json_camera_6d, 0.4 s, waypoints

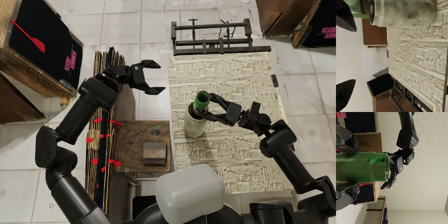R 131 -38 1014, -93 -35 14, 38 -86 34, 52. L -16 -148 1066, 83 -5 56, -22 -94 25, 92. Camera 1258, 0 -37 -93
{"right": {"position": [0.131, -0.038, 1.014], "rotation": [-0.001, -0.364, -0.931, 0.376, -0.863, 0.337], "gripper": 0.052}, "left": {"position": [-0.016, -0.148, 1.066], "rotation": [-0.519, 0.330, 0.789, -0.221, -0.943, 0.249], "gripper": 0.092}}

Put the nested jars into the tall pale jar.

{"right": {"position": [0.131, -0.034, 1.024], "rotation": [-0.005, -0.367, -0.930, 0.376, -0.863, 0.339], "gripper": 0.012}, "left": {"position": [-0.016, -0.148, 1.066], "rotation": [-0.519, 0.331, 0.788, -0.222, -0.943, 0.250], "gripper": 0.092}}
